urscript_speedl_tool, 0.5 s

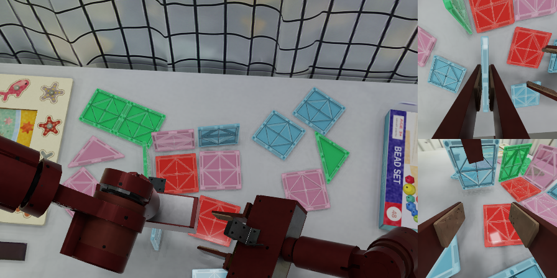R 9 869 221, -78 55 31, 37 -1 93, 55. L -84 837 235, 2 99 14, 99 0 -14, 6. Camera 917, 0 91 41, 100 0 0

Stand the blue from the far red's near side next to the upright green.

speedl(in_tool([-0.002, 0.014, -0.008, 0.03, -0.05, -0.02]), a=5) # right
rq_move(64) # right
speedl(in_tool([0.013, -0.016, 0.001, 0.02, 0.00, -0.17]), a=5) # left
rq_move(255) # left
